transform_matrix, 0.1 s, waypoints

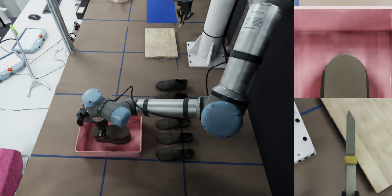R 159 -250 98, 12 23 -97, 89 -46 -1, 17. L 616 682 89, 0 0 -100, 2 -100 0, 63. Camera 382 1123 1031, 2 -57 -82, -100 -3 -1
right matrix: 0.449 0.886 0.116 0.159 0.855 -0.464 0.233 -0.250 0.260 -0.005 -0.965 0.098; gripper: 0.017
left matrix: 1.000 0.021 0.002 0.616 0.021 -1.000 -0.003 0.682 0.002 0.003 -1.000 0.089; gripper: 0.063

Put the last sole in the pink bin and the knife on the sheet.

right matrix: 0.443 0.889 0.114 0.159 0.859 -0.457 0.229 -0.250 0.256 -0.003 -0.967 0.097; gripper: 0.000
left matrix: 0.999 0.035 0.002 0.616 0.035 -0.999 -0.003 0.681 0.001 0.003 -1.000 0.088; gripper: 0.078
